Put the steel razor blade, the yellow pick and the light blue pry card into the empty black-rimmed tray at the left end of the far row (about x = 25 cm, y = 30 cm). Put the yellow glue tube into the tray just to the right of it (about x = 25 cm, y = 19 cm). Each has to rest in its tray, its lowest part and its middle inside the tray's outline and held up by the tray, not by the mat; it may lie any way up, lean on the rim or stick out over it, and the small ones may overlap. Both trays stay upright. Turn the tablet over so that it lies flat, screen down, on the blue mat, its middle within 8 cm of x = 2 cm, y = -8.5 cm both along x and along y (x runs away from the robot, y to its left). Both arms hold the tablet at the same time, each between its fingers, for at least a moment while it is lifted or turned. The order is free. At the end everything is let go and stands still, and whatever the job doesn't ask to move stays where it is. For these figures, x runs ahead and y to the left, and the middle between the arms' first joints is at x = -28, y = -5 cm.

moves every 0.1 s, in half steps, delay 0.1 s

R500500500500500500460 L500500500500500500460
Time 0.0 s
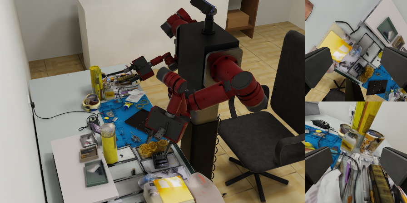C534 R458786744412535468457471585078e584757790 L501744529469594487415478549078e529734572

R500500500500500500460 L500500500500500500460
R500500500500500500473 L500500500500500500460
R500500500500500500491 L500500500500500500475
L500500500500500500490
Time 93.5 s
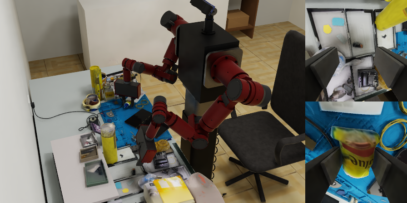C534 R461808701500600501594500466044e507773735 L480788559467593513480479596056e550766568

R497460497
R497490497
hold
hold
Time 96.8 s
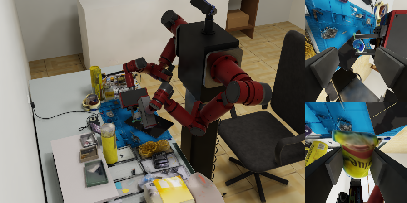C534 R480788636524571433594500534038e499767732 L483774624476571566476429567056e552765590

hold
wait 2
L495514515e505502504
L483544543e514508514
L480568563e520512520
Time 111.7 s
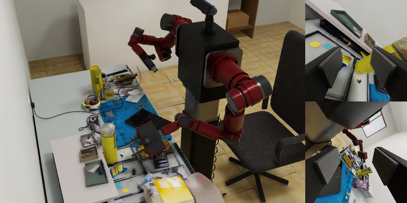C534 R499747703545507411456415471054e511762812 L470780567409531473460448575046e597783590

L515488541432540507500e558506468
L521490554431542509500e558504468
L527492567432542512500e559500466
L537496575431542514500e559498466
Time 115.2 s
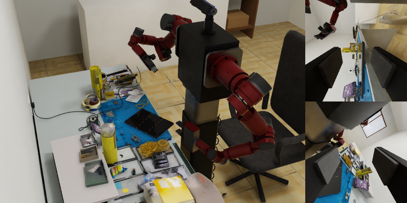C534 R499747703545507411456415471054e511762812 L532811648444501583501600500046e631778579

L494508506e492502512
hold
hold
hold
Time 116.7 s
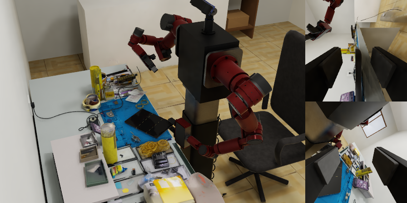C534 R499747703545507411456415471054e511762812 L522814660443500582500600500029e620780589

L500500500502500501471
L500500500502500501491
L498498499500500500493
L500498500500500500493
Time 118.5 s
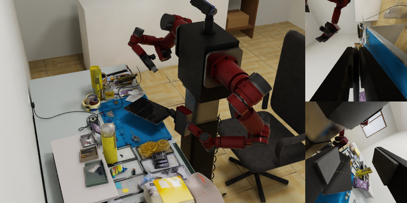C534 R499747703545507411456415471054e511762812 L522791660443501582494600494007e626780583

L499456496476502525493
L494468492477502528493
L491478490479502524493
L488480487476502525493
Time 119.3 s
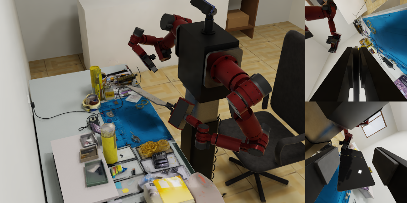C534 R499747703545507411456415471054e511762812 L518779656444509582454580460007e618783571

L486494486486502514493
L485494484482504521493
L486492486488502517493
L486492486488502515493
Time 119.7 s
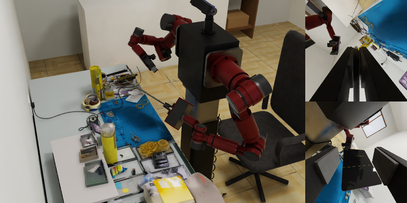C534 R499747703545507411456415471054e511762812 L515778653444511582445570454007e614784566

L481492481482504519493
L483492483485502518493
L483494483487502519493
L481496481484504520493
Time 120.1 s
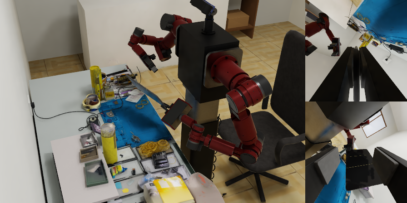C534 R499747703545507411456415471054e511762812 L511776649445512582434555448007e608784562

L483498483486502516493
L483498483487502519493
L481496481484504522493e468492459
L486498486486504516493e472492465
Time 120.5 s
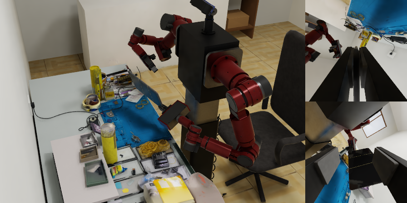C534 R499747703545507411456415471054e511762812 L508776646445513582427540444007e604784557

L486498486488502517493
L483498483486502521493
L485498484488502517493
L488498487488502515493
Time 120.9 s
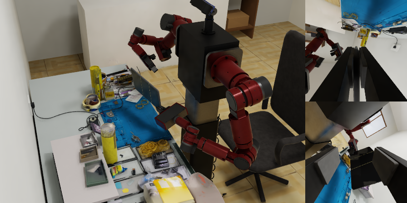C534 R499747703545507411456415471054e511762812 L505775643444514582421523443007e599782551

L488496487488502517493
L488496487488502517493e480490474
L490498492492502512493e483492477
L494500494492502510493
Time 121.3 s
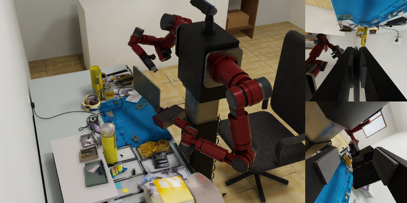C534 R499747703545507411456415471054e511762812 L502774640444514582418508443007e596781546

L493498491491500514493
L491498490491500514493
L492498493492502512493
L494498494491502514493
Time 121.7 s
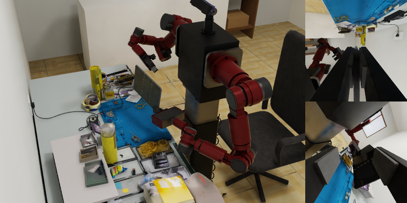C534 R499747703545507411456415471054e511762812 L501774639443515581418496443007e594780544

L494498494490500516493
L494498494491500514493e490492481
L495496496492500512493e488490481
L499500497494500506493
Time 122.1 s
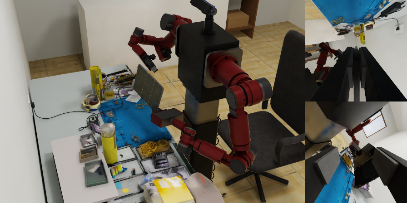C534 R499747703545507411456415471054e511762812 L499774638442514580419482445007e593779541

L497498497491500514493
L495494496485500524493
L499494497482500527493
L501494498482500527493
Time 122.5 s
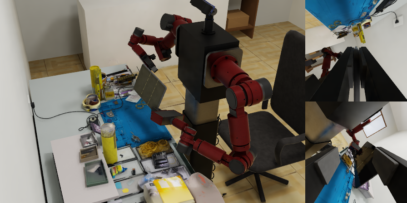C534 R499747703545507411456415471054e511762812 L499773637440514579422465448007e592778540

L500496500482500527493
L500496500482500527493
L500496500482500526493
L500496500482500527493
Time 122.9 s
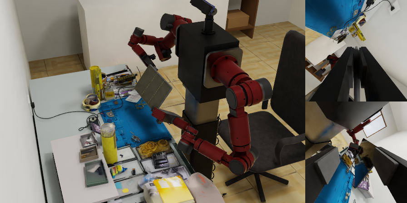C534 R499747703545507411456415471054e511762812 L499772637437512577435438456007e591777538

L500494500482500527493
L500496500482500527493e503500499
L498494499482500527493e503500499
L500496500482500526493
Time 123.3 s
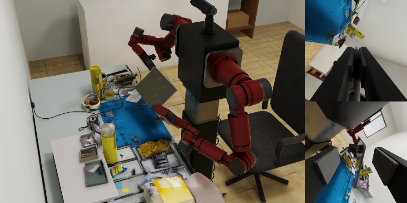C534 R499747703545507411456415471054e511762812 L499771637435509576451419468007e591776537

L501496498491500514493
hold
hold
hold
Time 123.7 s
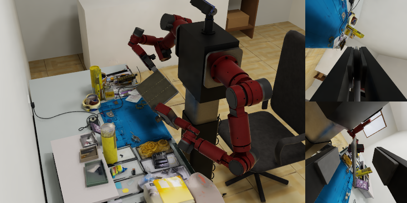C534 R499747703545507411456415471054e511762811 L499771637435508575456415472007e591776536

R515510471e498510487
R545522416e495526462
R557514412497500501500e495528456
R534500459e499514478
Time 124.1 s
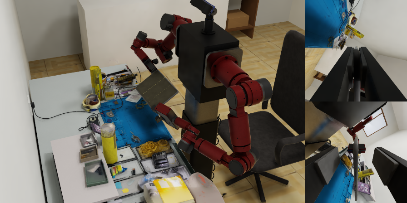C534 R506750690544508410456415471054e510765807 L499771637435508575456415471007e591776536

R511498493
hold
hold
hold
R500500500500500500460
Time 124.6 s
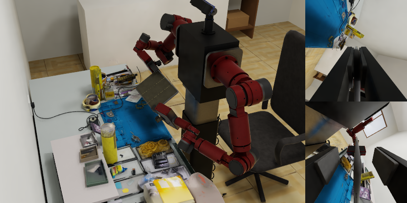C534 R507749689545507411457415472054e510766805 L499771637435508575456415471007e591776536

R500500500500500500460
R500500500500500500463
R500500500500500500481
R500500500500500500494
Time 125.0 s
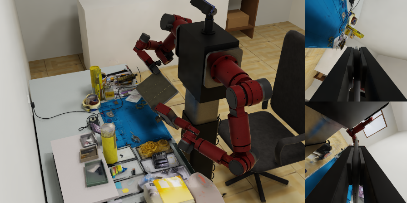C534 R507749689544507411456415472007e510766805 L499771637435508575456415471007e591776536

R500500500500500500494
R500500500500500500494
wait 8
L500500500500500500529
L500500500500500500529
L500500500499500502517
hold
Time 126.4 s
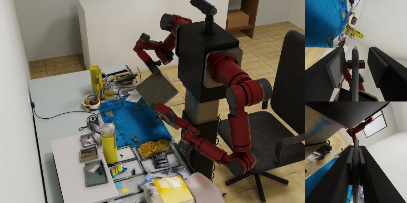C534 R507750689545507411456415471007e510766805 L499770637435508575455416470036e591776536

hold
hold
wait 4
L504498495e495492483
L516492478499502502500e489466447
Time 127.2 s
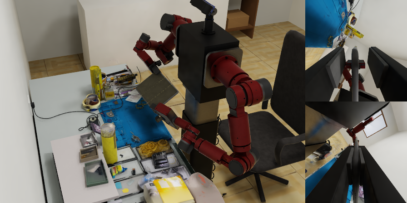C534 R507750689545507411456415471007e510766805 L499770636434508575456415470036e590773532

L529490455499504504500e486438410
L532494439e486416397
L527500435497498497500e493418413
L515502452e497440444
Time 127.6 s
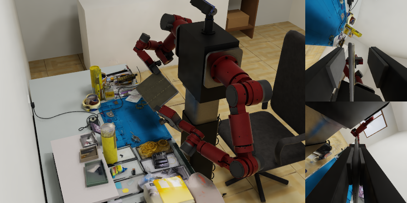C534 R507750689545507411456415471007e510766805 L504767627435506576457415470036e587763519

L507506479e497474478
L501500496
hold
hold
